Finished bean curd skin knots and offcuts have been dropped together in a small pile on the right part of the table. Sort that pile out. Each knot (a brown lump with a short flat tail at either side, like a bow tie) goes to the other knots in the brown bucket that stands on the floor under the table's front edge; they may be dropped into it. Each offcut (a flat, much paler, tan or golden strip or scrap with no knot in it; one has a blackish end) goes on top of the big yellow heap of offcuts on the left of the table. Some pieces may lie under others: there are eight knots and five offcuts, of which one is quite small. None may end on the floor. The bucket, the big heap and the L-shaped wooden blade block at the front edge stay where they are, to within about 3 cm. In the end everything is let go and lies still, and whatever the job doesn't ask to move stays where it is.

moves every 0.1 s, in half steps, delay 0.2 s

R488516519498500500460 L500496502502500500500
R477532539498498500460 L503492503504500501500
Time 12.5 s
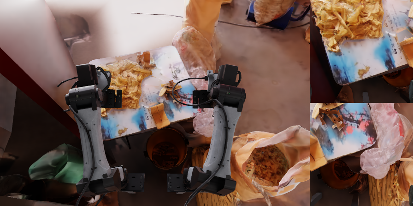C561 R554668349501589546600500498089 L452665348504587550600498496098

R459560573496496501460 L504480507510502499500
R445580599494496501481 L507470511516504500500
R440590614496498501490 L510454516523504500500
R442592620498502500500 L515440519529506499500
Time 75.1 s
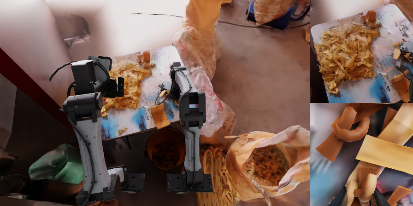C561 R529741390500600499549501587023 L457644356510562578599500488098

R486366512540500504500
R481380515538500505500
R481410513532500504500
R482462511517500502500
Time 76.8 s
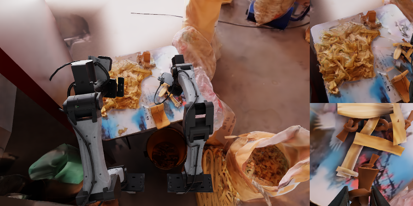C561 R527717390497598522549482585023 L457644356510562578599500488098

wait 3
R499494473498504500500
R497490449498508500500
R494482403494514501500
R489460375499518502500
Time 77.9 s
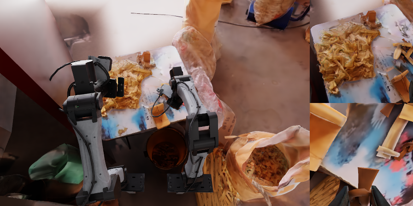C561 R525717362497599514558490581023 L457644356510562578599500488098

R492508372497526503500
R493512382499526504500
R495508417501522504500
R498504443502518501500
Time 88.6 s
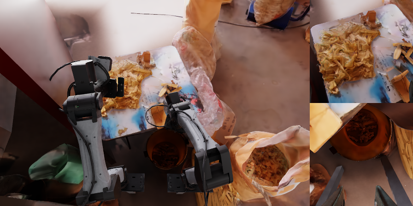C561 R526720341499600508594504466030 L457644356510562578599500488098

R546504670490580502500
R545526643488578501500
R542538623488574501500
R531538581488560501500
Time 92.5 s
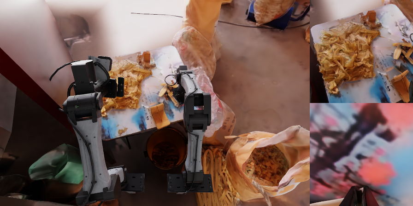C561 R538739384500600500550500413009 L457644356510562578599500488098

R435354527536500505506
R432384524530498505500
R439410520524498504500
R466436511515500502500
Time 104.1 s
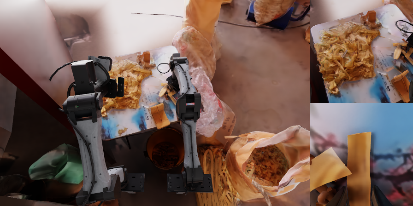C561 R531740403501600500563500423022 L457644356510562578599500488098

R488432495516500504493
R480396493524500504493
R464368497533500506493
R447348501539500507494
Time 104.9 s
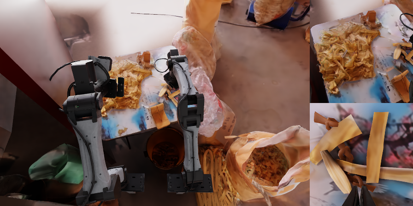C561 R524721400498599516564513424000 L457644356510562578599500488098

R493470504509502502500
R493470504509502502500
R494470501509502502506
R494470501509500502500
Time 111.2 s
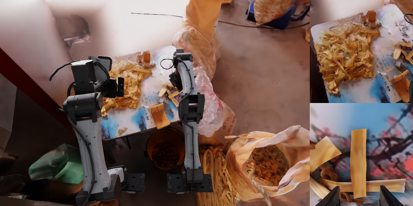C561 R533728400500600502558502418039 L457644356510562578599500488098

R496590499492506500500
R497576503494504500500
R496554509
R496542509
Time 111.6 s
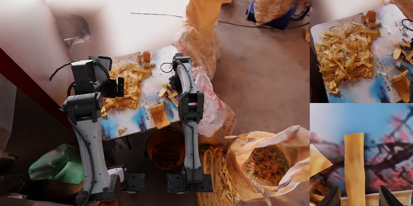C561 R534737399501600499556499417039 L457644356510562578599500488098

R496542501496504499500
R497540495494504500500
R498538492492504500500
R497534495492504500500
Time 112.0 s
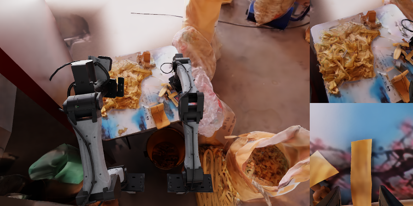C561 R533738401501600502556501417039 L457644356510562578599500488098

R497530497494502500500
R497528497494502500500
R497524495
R498512499
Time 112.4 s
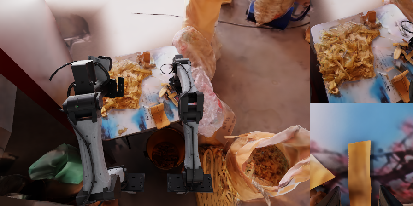C561 R533740400501600500555500416039 L457644356510562578599500488098

hold
hold
R497502497
R499502496
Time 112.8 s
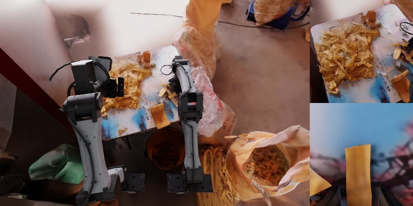C561 R533742401501600499554499416039 L457644356510562578599500488098

R499502496
R499502496
R497504497
R498506499
R496504499498500500495
R498504499498500500495
R497504497498500500493
R499504496498500500493
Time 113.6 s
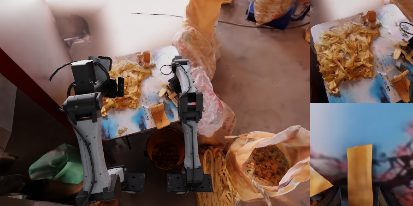C561 R533742401501600500555499416035 L457644356510562578599500488098

R499504496498500500493
R501506496498500500493
R501504496498500500493
R503504495498500500493
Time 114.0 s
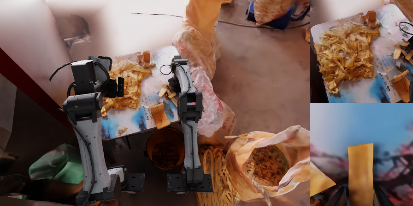C561 R533742401501600500555499416026 L457644356510562578599500488098

R503504495498500500493
R503504495498500500493
R502504493498500500495
R503504495498500500495
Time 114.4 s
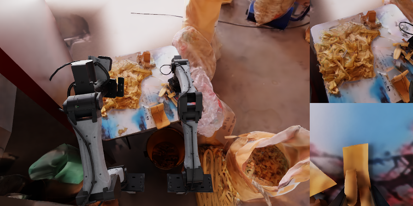C561 R533742401501600500555500416022 L457644356510562578599500488098

R503504495498500500506
R503504495
R503504495
R503504495
R500484494502500501500
R499462494507500502500
R490426494516500504500
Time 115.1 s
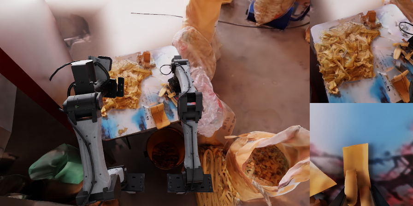C561 R533742401501600500555499416022 L457644356510562578599500488098

R481390499526500504500
R462360506536500505500
R447338518547500507500
R444354525545500507500
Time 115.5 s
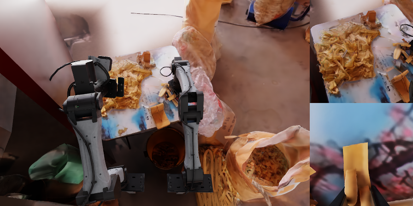C561 R532737396501600499555499416022 L457644356510562578599500488098

R454384522539502507500
R475426523528502505500
R490450519522504505500
R497454521519502503500
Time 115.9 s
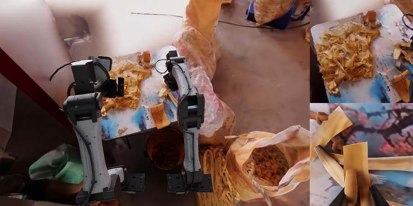C561 R524723396499599512556511418022 L457644356510562578599500488098

R497450521519502503500
R496444524521502503500
R496444524521502503500
R497448521519500503500
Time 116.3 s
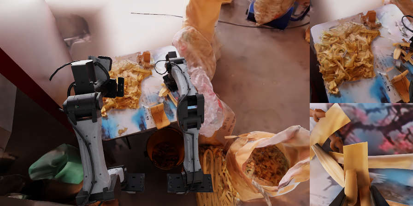C561 R524724396499599512555511417022 L457644356510562578599500488098

R498460517515500502500
R499480511507500502500
R500498506
R499504502
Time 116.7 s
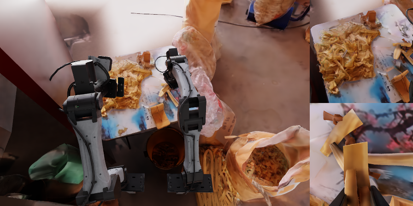C561 R524717398498598520554518418022 L457644356510562578599500488098

R500508500
R500510498
R500510498
R500510498
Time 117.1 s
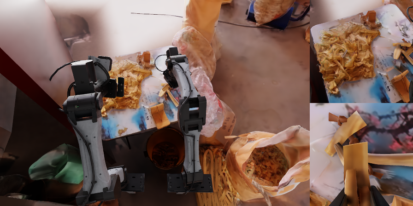C561 R523716399497598522554520418022 L457644356510562578599500488098

R501510498
R501512498
R501510498
R502510500
R502510500
R502506500
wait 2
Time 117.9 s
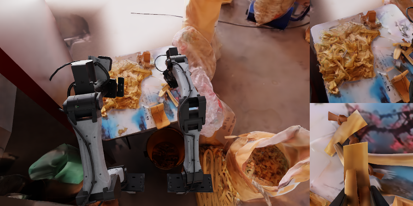C561 R523717399497598521554519418022 L457644356510562578599500488098

hold
R476498512506498500500
R453494525511496503500
R410490542520494507500
R370486556530492511500
R344484559535492516500
R338482560536492518500
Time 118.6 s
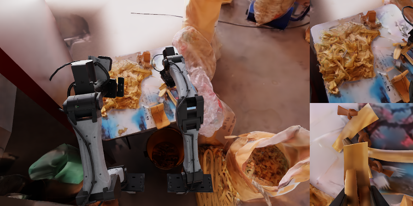C561 R514717403494596526556525421022 L457644356510562578599500488098

R341480555535494522500
R342478553535496524500
R341480539531496525500
R335480532530496527500
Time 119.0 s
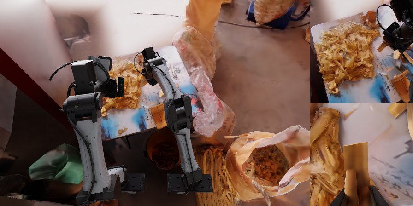C561 R488716409484591539559540430022 L457644356510562578599500488098

R332486522528494528500
R332494514526494528500
R351508507519496526500
R367518505516496523500
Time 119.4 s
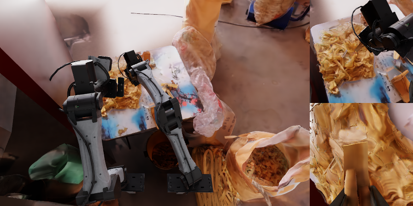C561 R459717411471583548557555439022 L457644356510562578599500488098

R409522507510500516500
R443520510507502513500
R470504514506502509518
R486490516508502508518
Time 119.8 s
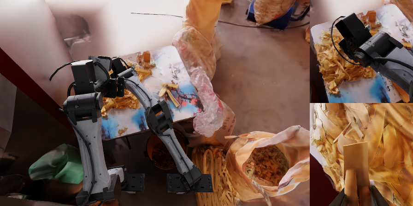C561 R446723409465580548555559441022 L457644356510562578599500488098

R487480514510502508512
R490486511507502504500
R492488508505502505500
R491486506505500505500
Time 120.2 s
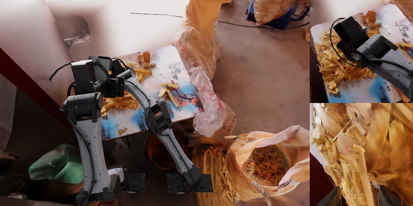C561 R445724410464579550554561441039 L457644356510562578599500488098

R491486506505500503500
R493488506
R495490503
hold
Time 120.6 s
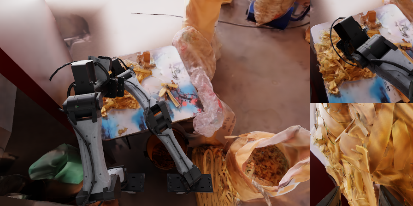C561 R444722411463578551552563442039 L457644356510562578599500488098

R500508498
R500508498
R500508498
R500508498
R500506498
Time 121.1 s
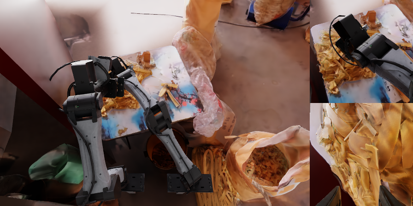C561 R444721412463577552552563443039 L457644356510562578599500488098

hold
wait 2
R516476500505496497500
R529452501509492494500
R585446503513474470500
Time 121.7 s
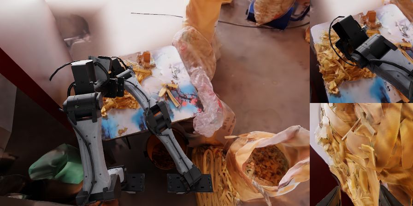C561 R444722411463577551552563443039 L457644356510562578599500488098

R638426508519458452500
R683436505517442436500
R705450501513434429500
R700478482504422427500
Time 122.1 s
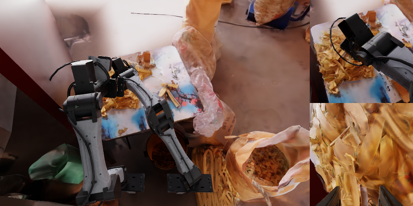C561 R458720411470582548571553454039 L457644356510562578599500488098

R688504460493414425500
R679516440482406428500
R674516429477402434500
R668510414469398444500
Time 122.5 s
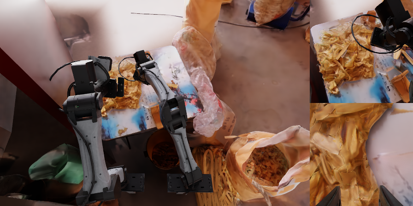C561 R488722411486591538596522482039 L457644356510562578599500488098

R672506404465396451500
R653502403462400464500
R635502399461404475500
R594496414465422486500
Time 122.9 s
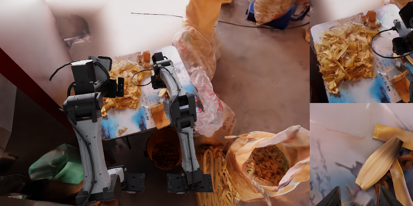C561 R516728400498599514595497530039 L457644356510562578599500488098

R562492428471438493500
R533480450483460498500
R513478464490476501500
R507478469493486504500
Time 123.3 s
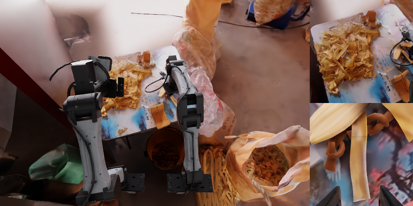C561 R526731393502600502584497555039 L457644356510562578599500488098

R508478473495492503500
R508478475495496503500
R506478476495498503500
R503478481
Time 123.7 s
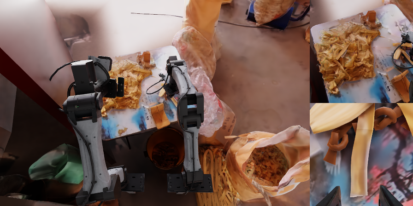C561 R526731392502600501581498559039 L457644356510562578599500488098

R501480487
R500490494
R499498496
R500506498
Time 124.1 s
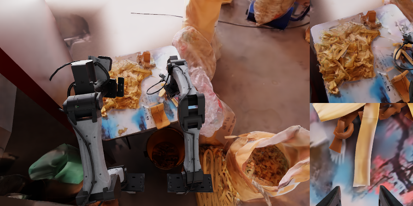C561 R527727390502600500581499559039 L457644356510562578599500488098

R498506500
hold
hold
hold
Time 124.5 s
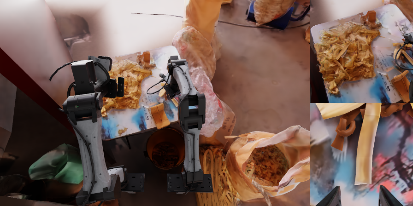C561 R526728389501600499581500559039 L457644356510562578599500488098

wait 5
R501516506
R503528512
R504552516
R504576516
R504588509
R501586504
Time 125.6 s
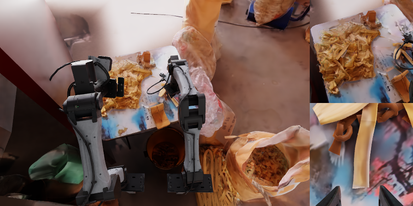C561 R527730391500600502581499559039 L457644356510562578599500488098

R501562504
R500544506
R500532506
R500530502
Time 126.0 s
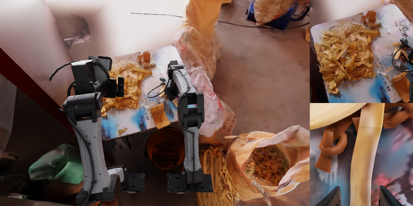C561 R527738392500600501581499558039 L457644356510562578599500488098

R501530496
R502530493
R502530493494498500495
R502528493496498499495
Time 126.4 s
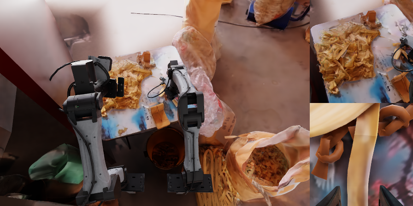C561 R527739393500600502581499558039 L457644356510562578599500488098

R502524493496498499493
R501514496498500499493
R500504502500500500493
R498504500500500500493
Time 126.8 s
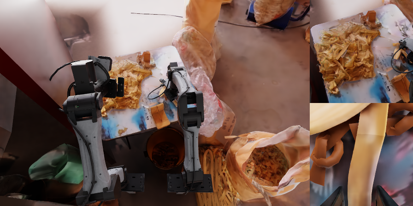C561 R527742392501600500581499559029 L457644356510562578599500488098

R496482499504500501493
R496462499509500502493
R490426501516500504493
R483392504524500504493
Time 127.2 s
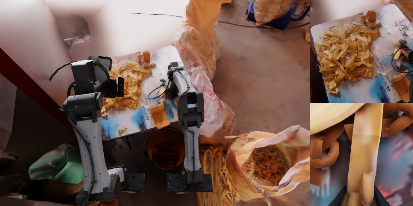C561 R527742392501600501581499558022 L457644356510562578599500488098

R470362512533500506495
R457344517539500507495
R452368512533500506506
R457398509524502506500
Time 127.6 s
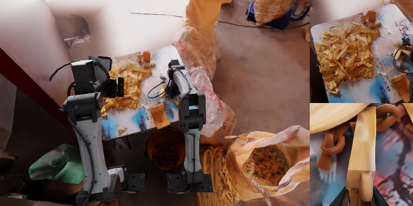C561 R524727394499599513580493559022 L457644356510562578599500488098

R473432507516504504500
R485446506513504503500
R491448504513504503500
R491448506513504503500
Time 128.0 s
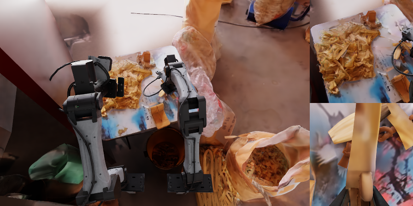C561 R521723394498599516580492559022 L457644356510562578599500488098

R491448506513504503500
R491448504513504503500
R491452504511502503500
R493464504509500502500
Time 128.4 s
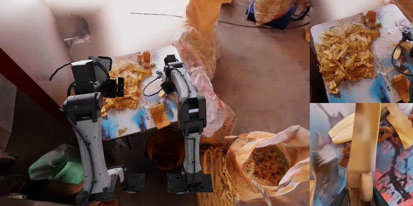C561 R521721394497598518581491558022 L457644356510562578599500488098

R497482505
hold
R500508500
R500508500
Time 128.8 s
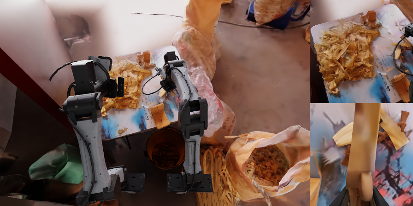C561 R520716394497597522581490558022 L457644356510562578599500488098

R500508500
R500508500
R500508500
R500508500
R500508500
R500508500
R500508500
R500508500
R500508500
R500508500
R500506500
R500506500
R500506500
R500504500
hold
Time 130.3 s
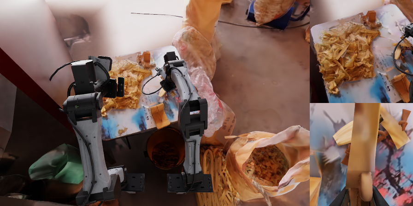C561 R520716394497598521581490558022 L457644356510562578599500488098

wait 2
R475496515506516507500
R448492530509532512500
R398484553516562529500
R359474571521584542500
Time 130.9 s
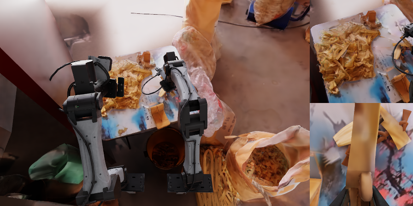C561 R518717395496597522584491554022 L457644356510562578599500488098

R337468573520600555500
R328466569519608565500
R326470555511610574500
R326474547504610580500
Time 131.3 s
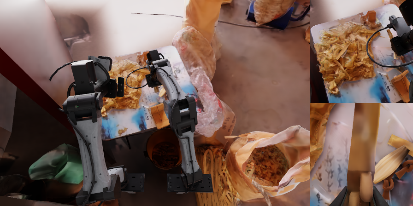C561 R493715404488593534598506519022 L457644356510562578599500488098

R325482534496608582500
R323486525491604585500
R340504512483594579500
R359518505481584571500
